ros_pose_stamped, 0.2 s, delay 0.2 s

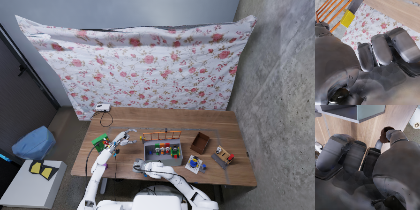R 319 125 146, 31 -22 -92, -51 -86 4, 14, tips -48 -149 231, -47 -170 231, -22 -137 133, -3 -139 130, 16 -145 125. L 527 184 249, 9 -93 -34, 100 10 0, 72, tips -85 123 222, -85 207 221, -35 144 124, -15 144 123, 4 153 118. Camera -81 -19 1332, 65 3 -76, 3 -100 -2
right_pose: {position: {x: 0.3186, y: 0.1251, z: 0.1456}, orientation: {x: 0.947, y: -0.255, z: 0.183, w: 0.068}}
right_gripper: {position: 0.0143}
right_thumb: {thumb_x: -0.0484, thumb_y: -0.1487, thumb_z: 0.2312}
right_index: {index_x: -0.0467, index_y: -0.1701, index_z: 0.2309}
right_middle: {middle_x: -0.0218, middle_y: -0.1371, middle_z: 0.1333}
right_ring: {ring_x: -0.0028, ring_y: -0.1391, ring_z: 0.1301}
right_little: {little_x: 0.0161, little_y: -0.1454, little_z: 0.1246}
left_pose: {position: {x: 0.5269, y: 0.1840, z: 0.2486}, orientation: {x: 0.551, y: 0.607, z: -0.385, w: 0.424}}
left_gripper: {position: 0.0718}
left_thumb: {thumb_x: -0.0847, thumb_y: 0.1227, thumb_z: 0.2216}
left_index: {index_x: -0.0852, index_y: 0.2074, index_z: 0.2211}
left_middle: {middle_x: -0.0351, middle_y: 0.1439, middle_z: 0.1240}
left_ring: {ring_x: -0.0153, ring_y: 0.1442, ring_z: 0.1234}
left_little: {little_x: 0.0044, little_y: 0.1527, little_z: 0.1175}

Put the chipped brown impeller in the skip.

right_pose: {position: {x: 0.3410, y: 0.0474, z: 0.2138}, orientation: {x: 0.902, y: -0.377, z: 0.175, w: 0.113}}
right_gripper: {position: 0.0000}
right_index: {index_x: -0.0468, index_y: -0.1703, index_z: 0.2310}
right_middle: {middle_x: -0.0217, middle_y: -0.1371, middle_z: 0.1334}
left_gripper: {position: 0.0746}
left_thumb: {thumb_x: -0.0847, thumb_y: 0.1230, thumb_z: 0.2216}
left_index: {index_x: -0.0849, index_y: 0.2068, index_z: 0.2212}
left_middle: {middle_x: -0.0351, middle_y: 0.1438, middle_z: 0.1241}
